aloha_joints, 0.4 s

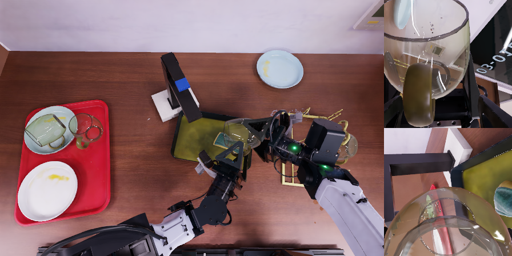R joints -10 83 39 1 -55 51, 350 -161 155, 54 74 -40, -21 -34 -92, 93. L joints -65 113 41 75 -34 -110, 290 -131 173, 86 -51 3, 16 34 93, 65. Camera 149 -1 707, 36 1 -93, 2 -100 0
[-1.133, 1.977, 0.716, 1.306, -0.585, -1.923, 0.68, -0.170, 1.444, 0.681, 0.009, -0.961, 0.893, 0.97]

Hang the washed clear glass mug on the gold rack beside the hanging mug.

[-1.147, 1.968, 0.685, 1.315, -0.611, -1.929, 0.69, -0.175, 1.430, 0.677, 0.027, -0.964, 0.897, 0.54]
